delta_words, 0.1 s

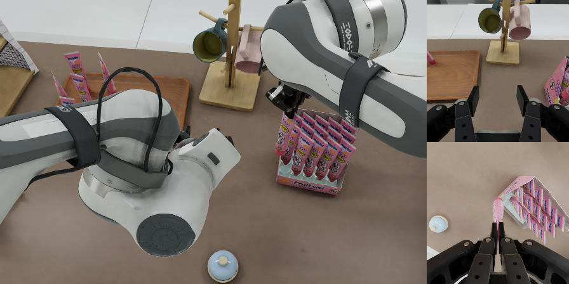R 149 587 482, 0 100 0, 84 0 54, 5. L -25 632 463, 11 53 84, 99 0 -13, 57. Camera 851, -1 82 57, 100 1 0

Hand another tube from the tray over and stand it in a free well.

R right 23 down 22 near 9 tipaway 1 ccw 6 close 5 L left 42 down 8 away 8 ccw 4 open 1
